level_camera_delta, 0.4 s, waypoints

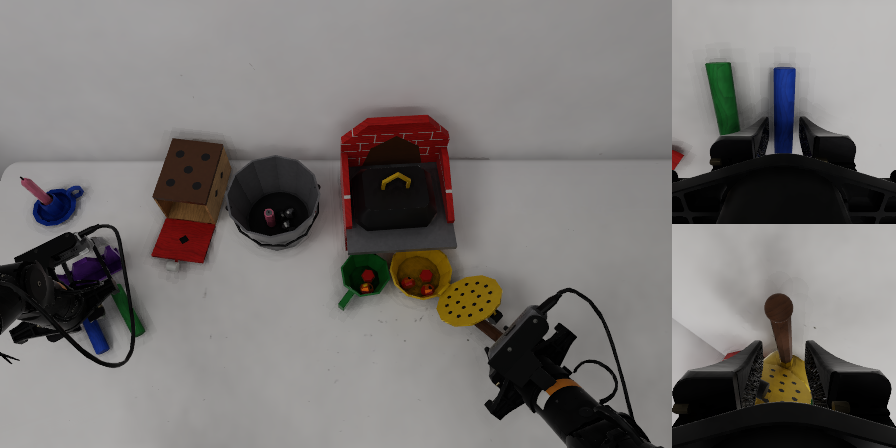R 233 711 156, -16 75 65, -64 42 -65, 33. L -389 750 208, -8 99 13, -85 0 -53, 31. Camera 776, 0 90 44, 100 0 0

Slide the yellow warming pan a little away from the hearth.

R495523521500500500501 L500500498499500500501
